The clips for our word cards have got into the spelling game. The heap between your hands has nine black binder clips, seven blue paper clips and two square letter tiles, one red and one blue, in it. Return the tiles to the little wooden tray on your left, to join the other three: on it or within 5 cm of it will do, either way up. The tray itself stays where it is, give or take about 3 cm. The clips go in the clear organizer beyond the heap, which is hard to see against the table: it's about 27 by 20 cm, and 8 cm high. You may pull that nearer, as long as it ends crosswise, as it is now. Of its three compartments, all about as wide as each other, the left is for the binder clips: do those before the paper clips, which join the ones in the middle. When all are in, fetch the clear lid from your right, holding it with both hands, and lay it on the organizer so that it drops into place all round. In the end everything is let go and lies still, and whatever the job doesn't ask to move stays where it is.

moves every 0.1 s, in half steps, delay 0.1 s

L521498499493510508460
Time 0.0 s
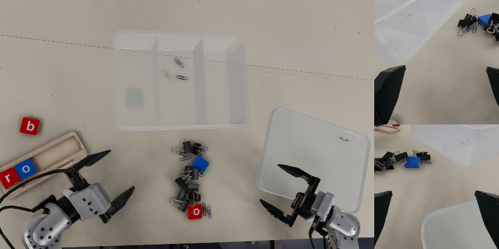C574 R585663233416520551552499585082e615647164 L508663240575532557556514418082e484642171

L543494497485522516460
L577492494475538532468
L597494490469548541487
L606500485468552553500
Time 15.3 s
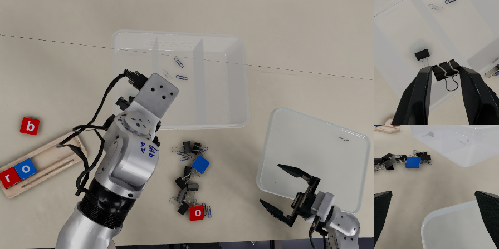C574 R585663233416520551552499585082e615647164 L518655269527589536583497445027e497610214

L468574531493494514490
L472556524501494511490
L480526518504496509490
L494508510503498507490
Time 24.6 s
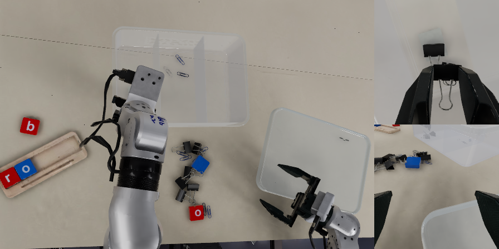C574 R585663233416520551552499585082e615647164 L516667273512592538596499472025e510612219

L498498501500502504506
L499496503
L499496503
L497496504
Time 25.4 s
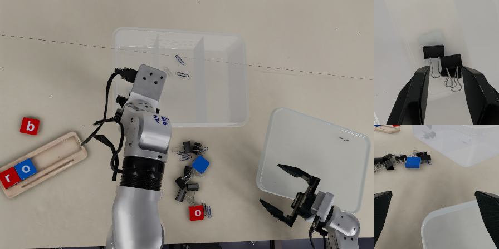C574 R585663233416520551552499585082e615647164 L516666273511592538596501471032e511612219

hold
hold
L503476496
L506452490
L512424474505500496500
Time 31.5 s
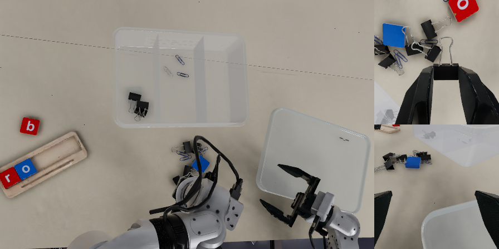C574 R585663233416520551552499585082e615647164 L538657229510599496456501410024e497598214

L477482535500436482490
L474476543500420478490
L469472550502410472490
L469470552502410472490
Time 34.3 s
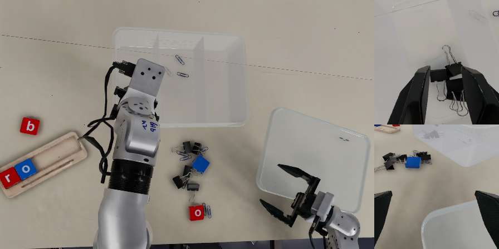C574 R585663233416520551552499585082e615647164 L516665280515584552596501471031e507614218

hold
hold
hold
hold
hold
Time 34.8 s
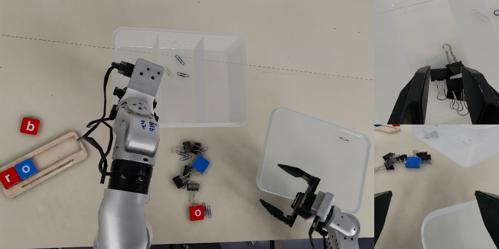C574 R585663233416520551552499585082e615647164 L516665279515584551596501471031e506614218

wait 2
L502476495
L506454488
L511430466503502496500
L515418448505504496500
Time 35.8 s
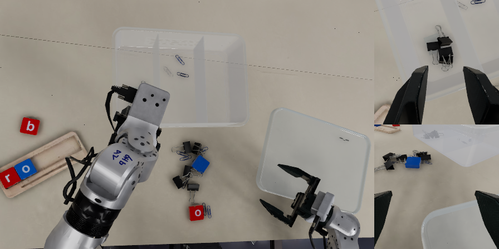C574 R585663233416520551552499585082e615647164 L518649262520583553592502461036e489614209

L568518391493568503500
L567536393491566504500
L559550401493558503500
L553560411495550504500
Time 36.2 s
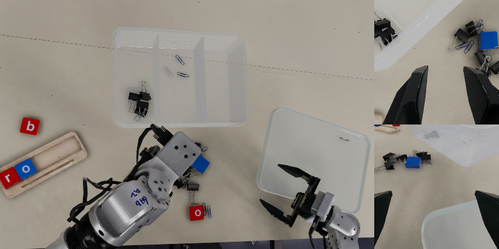C574 R585663233416520551552499585082e615647164 L531656241538586533566500425036e485617204

L542556429497538504500e498520490
L534546451501526502500e499512494
L517528474503512501500
L509512491
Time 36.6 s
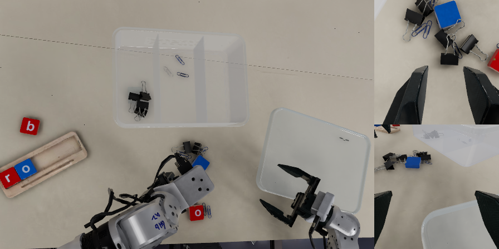C574 R585663233416520551552499585082e615647164 L536663232541587526554500416036e485620203

hold
hold
hold
hold
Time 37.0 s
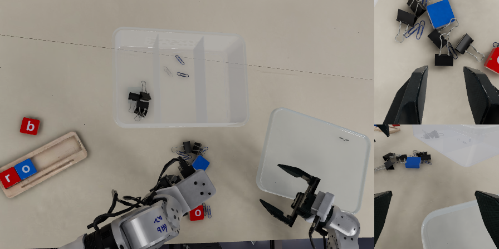C574 R585663233416520551552499585082e615647164 L536664232541587527554501416036e485620203

hold
hold
hold
hold
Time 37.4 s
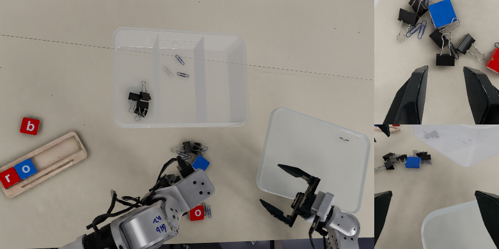C574 R585663233416520551552499585082e615647164 L536664232541587528554501416036e485622203

hold
L505524502
L512550506
L508560507
L501554506
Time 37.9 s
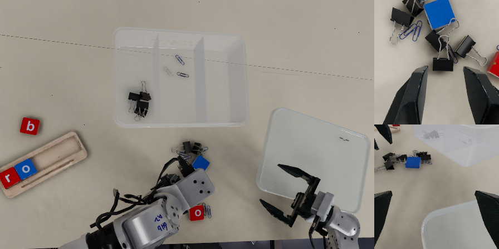C574 R585663233416520551552499585082e615647164 L538670232542587527554500416036e486624202

L497534504
L499518503
L498508501500502500465
L499506498498502501465
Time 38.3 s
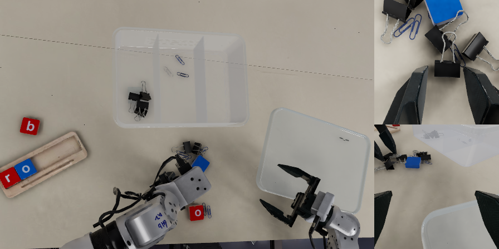C574 R585663233416520551552499585082e615647164 L538674233542586528554501416024e486626202

L497504499498500501478
L497504499499500503478
L496504497499500503478
L496484497
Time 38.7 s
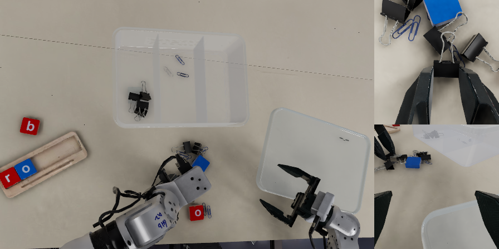C574 R585663233416520551552499585082e615647164 L538674233543586527554500416024e486626202

L496464497
L498434501
L497416508
L493426512
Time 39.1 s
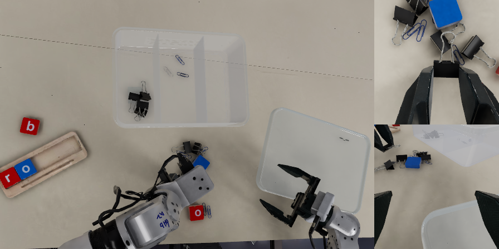C574 R585663233416520551552499585082e615647164 L537665235540587528554502416024e486622204

L489442514
L492468511
L495484504
L502494499
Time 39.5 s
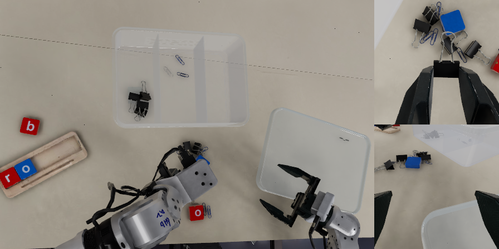C574 R585663233416520551552499585082e615647164 L535659236540587527554501416024e485617205

L501494502
L503494501e497488499
L501494502
L504496500
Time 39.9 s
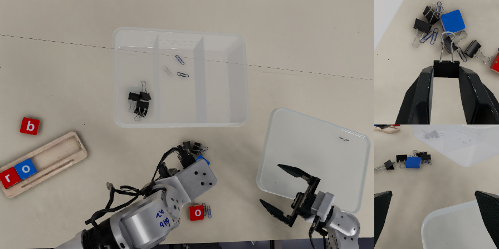C574 R585663233416520551552499585082e615647164 L535658237541587528554501416024e485617205

hold
hold
hold
hold
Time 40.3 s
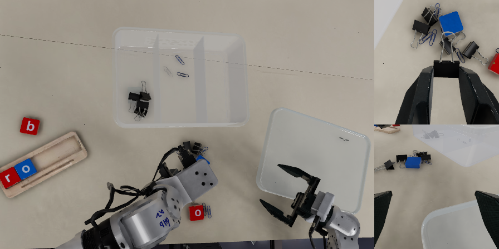C574 R585663233416520551552499585082e615647164 L535658236541587527554500416024e485616205

L488480517500490500490
L478460533500482500490
L458434555500468500490
L447420570501460497490
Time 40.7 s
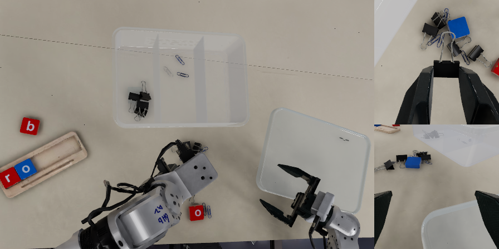C574 R585663233416520551552499585082e615647164 L532652241539587531561501421024e485612206

L433424583502456495490
L426438591506458493490e504450503
L424482600505464497490e511470508
L426524606504470500490
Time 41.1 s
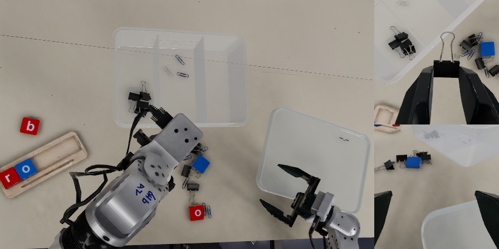C574 R585663233416520551552499585082e615647164 L522640257534584542578500438024e488606208

L450572595498480505490
L461586587496484511490
L475588569496490511490
L472582558498490510490
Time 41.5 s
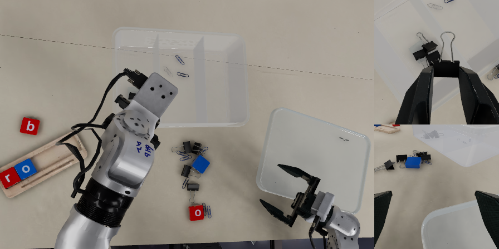C574 R585663233416520551552499585082e615647164 L518655271530586541583497445024e496608214

L475568541500494509490
L478560528502496508490
L485532516503498507490
L493514508503498507490
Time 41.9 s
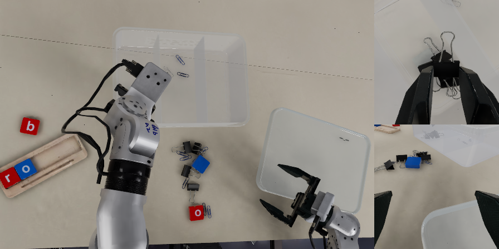C574 R585663233416520551552499585082e615647164 L518666276529586541584497447024e506613218

L495500503501500506514
L496500502500500504508
L496500500500500504505
L495498503501500506500
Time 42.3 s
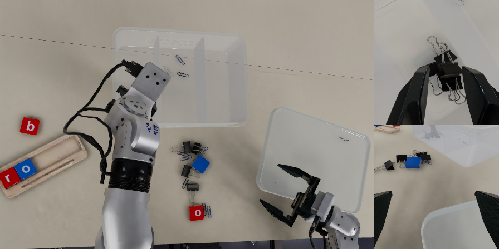C574 R585663233416520551552499585082e615647164 L518666276528587542585498447032e508614218

L495496503
L492498502
L494498501
L496498500
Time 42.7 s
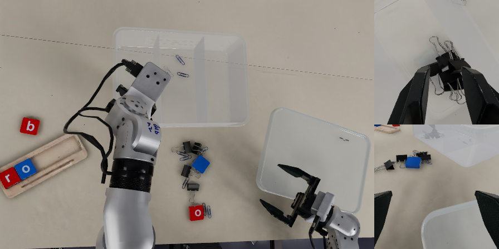C574 R585663233416520551552499585082e615647164 L518666277526587542585500447031e508614218

hold
hold
hold
hold
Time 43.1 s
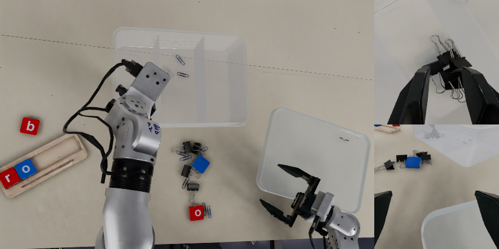C574 R585663233416520551552499585082e615647164 L517666277526587542585500447031e506613218

L503478496
L505456491
L511430473502502495500
L520418457505504491500
L535426430506524493505
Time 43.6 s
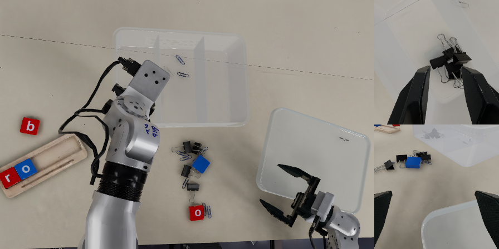C574 R585663233416520551552499585082e615647164 L514654274523586545586504449031e499609215

L555442410502546495505
L564472415495568503500
L566494424489580510500
L557518438489586519500
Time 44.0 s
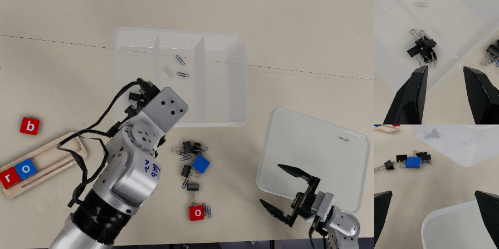C574 R585663233416520551552499585082e615647164 L523647260535587533563504423036e490604210

L546526443490586520500
L549536444490586520500
L554540441490586520500
L557552438492586520500
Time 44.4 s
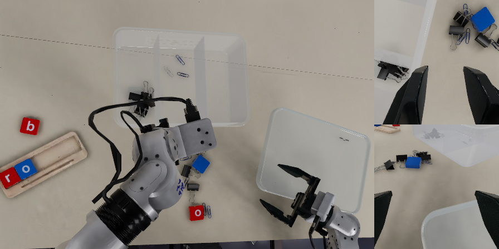C574 R585663233416520551552499585082e615647164 L532653250534594508516503401036e494602212

L560558434495584518500
L551554445500568513500
L541548456500552509500
L524528475499528503500e512526506
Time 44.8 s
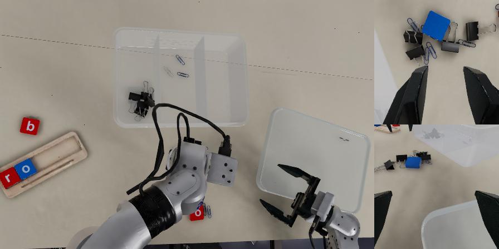C574 R585663233416520551552499585082e615647164 L541662240525597493472501404036e498605215

L513512490500512500500e503518501
L508498498
L509496500
L511496499
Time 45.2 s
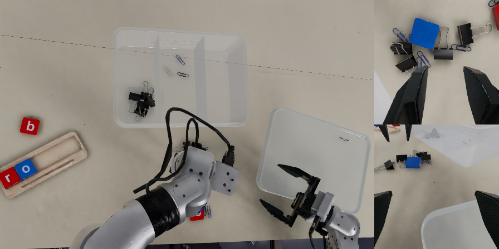C574 R585663233416520551552499585082e615647164 L542664239523597493468500405036e500607216

L509496500
L506498499
hold
hold
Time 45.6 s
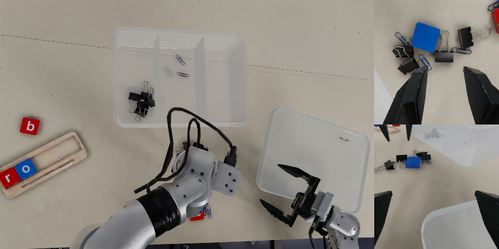C574 R585663233416520551552499585082e615647164 L543664239524597492467501405036e500607216

hold
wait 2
L500526500
L500550500499502498500
L499558503
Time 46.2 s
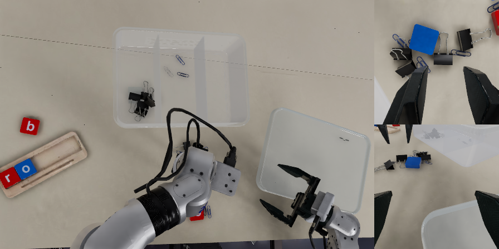C574 R585663233416520551552499585082e615647164 L543668238525596491467500406036e500609216

L495552504
L495532504
L497518504
L499506503501502502465
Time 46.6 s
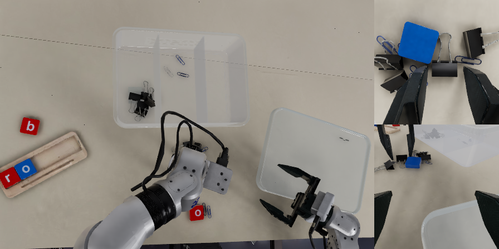C574 R585663233416520551552499585082e615647164 L543674238525596491467500406036e501613216

L498504501501502502465
L496502500501500502478
L497502499501500502478
L496502500501500502478
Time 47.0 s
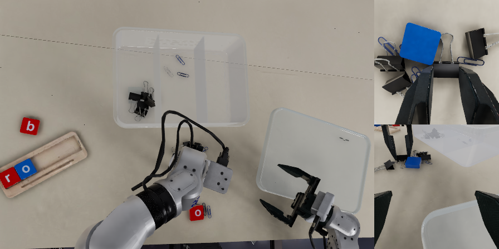C574 R585663233416520551552499585082e615647164 L543675239525596491466501406024e501613216

L496484500
L496464500
L495436503
L497418504
L493426508
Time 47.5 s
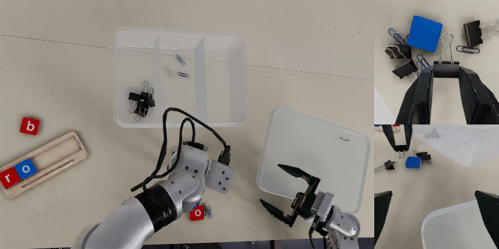C574 R585663233416520551552499585082e615647164 L541666240523597494466502406024e499609216

L488442508
L494468505
L501484502
L504492500
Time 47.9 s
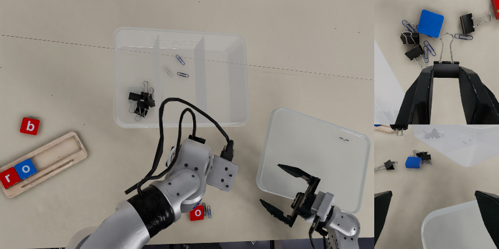C574 R585663233416520551552499585082e615647164 L539659241523597492466501406024e498604215

L506492499
L504492500
L504492500
L504494500
L503496501
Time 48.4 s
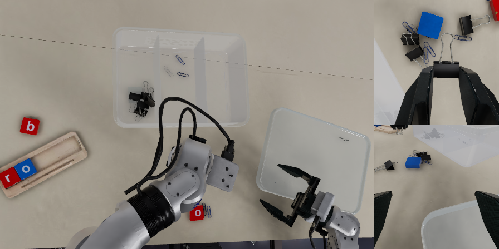C574 R585663233416520551552499585082e615647164 L539659241524597492466501406024e498604215

hold
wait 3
L493494508499484498490
L484488514500466496490
L473480526500442491490
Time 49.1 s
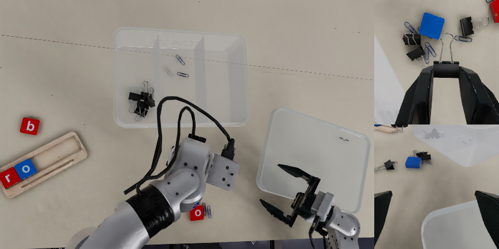C574 R585663233416520551552499585082e615647164 L538657242526596494474501404024e497604214

L464474532500426487490
L458474533499418485490
L453472536501416484490
L448472540503414483490
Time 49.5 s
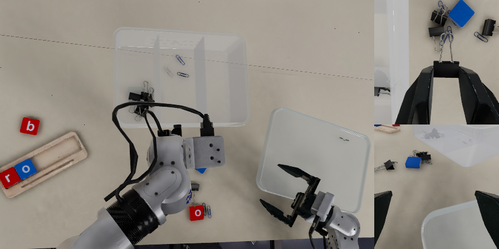C574 R585663233416520551552499585082e615647164 L531652249534594510520503402024e492603212

L444472544504414480490
L435480555506416480490
L427486566509418478490
L442514578506432488490
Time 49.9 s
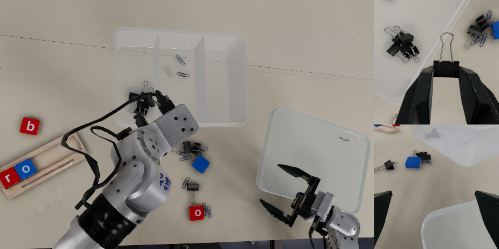C574 R585663233416520551552499585082e615647164 L520649259534588532567501425024e491605211

L459538586499444498490
L475560574494464507490
L468570559494474512490
L474568534496486511490
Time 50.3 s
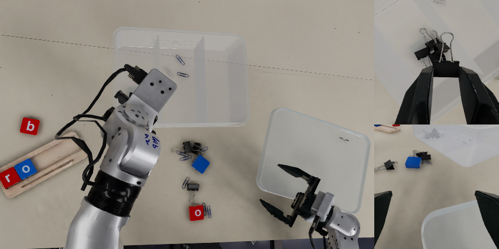C574 R585663233416520551552499585082e615647164 L517657272528588537583497445024e499609215

L477558522500494509490
L485534511502498508490
L497520504500500509490
L499510498499500507514
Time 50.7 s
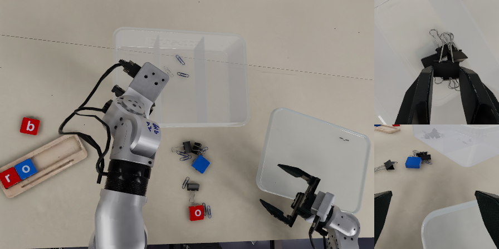C574 R585663233416520551552499585082e615647164 L517664275526589538585498447025e506613218

L497506499499502507507
L495504498501502506505
L493504499501502506500
L496504497501502506500
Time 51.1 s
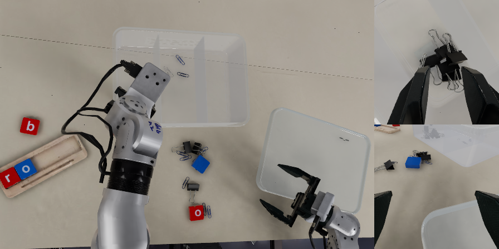C574 R585663233416520551552499585082e615647164 L517664275525589539585499447031e506613218

L496506497
L498504496
L495504498
hold
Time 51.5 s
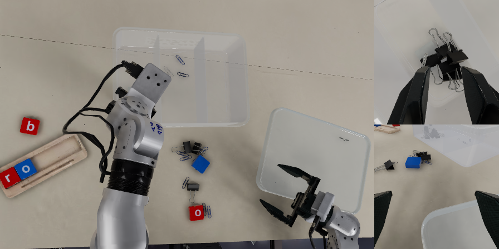C574 R585663233416520551552499585082e615647164 L517664274524589538585500447031e506613218

hold
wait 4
L503478496
L506456493
L509428482506500493500
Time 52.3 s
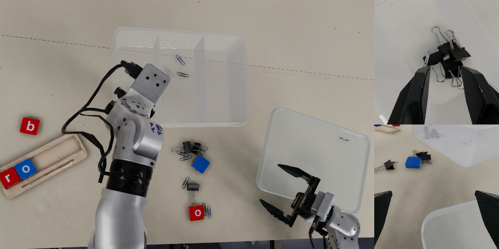C574 R585663233416520551552499585082e615647164 L515662274522590539585502448031e502612216

L514412473516502486500
L528414447535502475507
L550424423550502465508
L578438412558498464505
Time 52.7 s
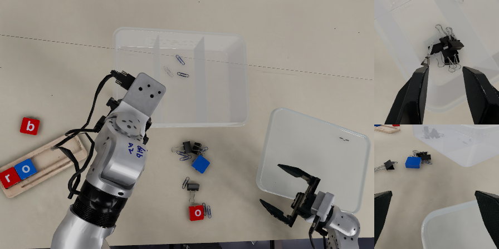C574 R585663233416520551552499585082e615647164 L514653265526582551587502452038e490615208

L596442417559494465500
L593462421553486471500
L581478419545482474500
L575500420530482484500e531590450
